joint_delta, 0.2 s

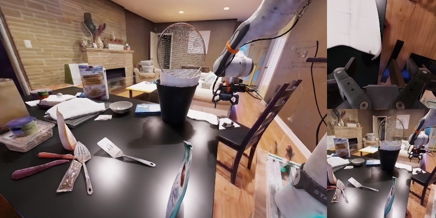R joints -23 18 -27 -127 11 142 14, 349 -419 112, -2 0 -100, -94 -33 2, 89. Camera 213 420 431, 54 -74 -41, -79 -61 4

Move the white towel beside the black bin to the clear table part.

R494527506514529518520500
